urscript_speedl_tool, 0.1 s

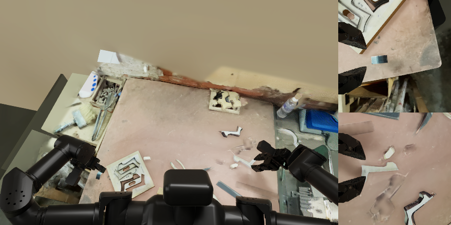R 454 1103 303, -28 94 18, 55 1 83, 39. L -406 1109 274, 0 100 -1, -92 0 38, 41. Camera 1176, -1 87 50, 100 1 0

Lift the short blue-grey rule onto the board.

speedl(in_tool([0.000, 0.000, 0.000, 0.00, 0.00, 0.00]), a=5) # right
rq_move(148) # right
speedl(in_tool([-0.001, 0.026, 0.002, 0.05, -0.05, -0.18]), a=5) # left
rq_move(141) # left
